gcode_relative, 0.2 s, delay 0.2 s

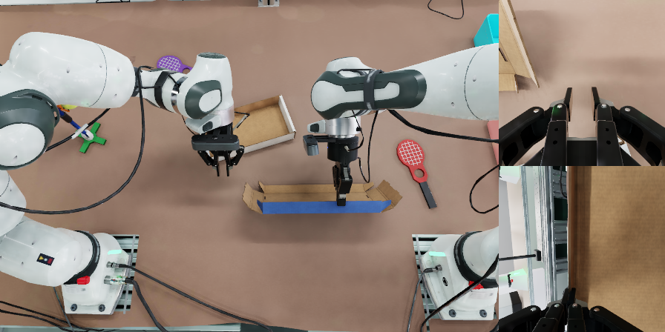R 135 -181 165, -84 -2 -55, 55 -3 -84, 3. L 247 145 83, -58 0 -82, 1 100 0, 26. Camera -65 22 1036, 33 4 -94, 1 -100 -4

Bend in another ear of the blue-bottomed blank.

T1 G91 G1 X19.9 Y0.0 Z3.4 A0.0 B7.1 C-0.1 S0.0
T2 G91 G1 X0.0 Y0.0 Z0.0 A0.0 B0.0 C0.0 S25.8
